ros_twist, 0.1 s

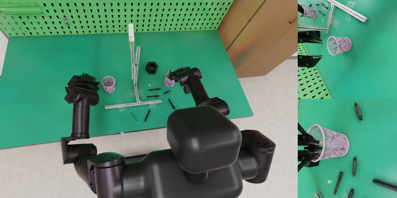R 643 -198 99, 48 22 -85, -41 91 0, 11. L 574 318 205, 49 -37 -79, 75 65 16, 29. Camera 7 184 1154, 40 -17 -90, -15 -98 11

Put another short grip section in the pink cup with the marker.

right_twist: {linear: {x: 0.001, y: 0.001, z: 0.008}, angular: {x: 0.00, y: 0.00, z: 0.00}}
right_gripper: {position: 0.025}
left_twist: {linear: {x: 0.000, y: 0.000, z: 0.000}, angular: {x: 0.00, y: 0.00, z: 0.00}}
left_gripper: {position: 0.030}
